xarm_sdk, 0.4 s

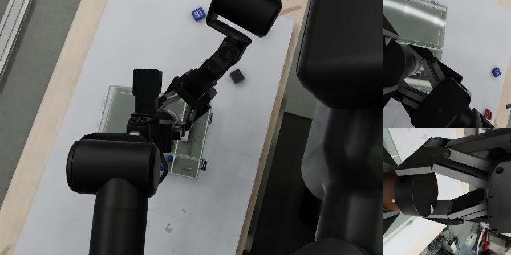R 295 5 152, 44 71 -55, 89 -42 16, 50. L 297 26 197, 0 -42 -91, -97 -21 10, 59. Camera 176 216 1103, 7 -22 -97, -96 -29 0
right.set_servo_cartesian([295.0, 5.0, 152.2, 164.0, -55.2, 77.8])
right.set_gripper_position(397)
left.set_servo_cartesian([297.0, 26.4, 196.5, 173.8, -24.2, -75.3])
left.set_gripper_position(471)

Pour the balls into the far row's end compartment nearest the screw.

right.set_servo_cartesian([295.1, 5.9, 153.3, 163.9, -55.3, 77.9])
right.set_gripper_position(236)
left.set_servo_cartesian([296.7, 25.0, 191.7, 173.8, -24.2, -75.2])
left.set_gripper_position(316)
